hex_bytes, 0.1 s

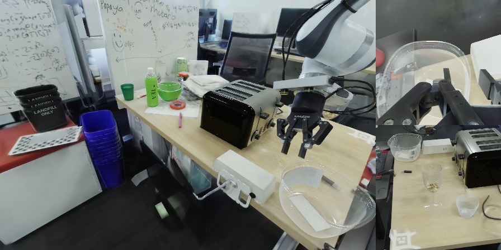R 296 318 378, -35 72 -60, -50 40 77, 42. Camera 468, 2 54 84, 100 -3 0

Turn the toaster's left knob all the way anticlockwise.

7CD8B27CA78794194D877
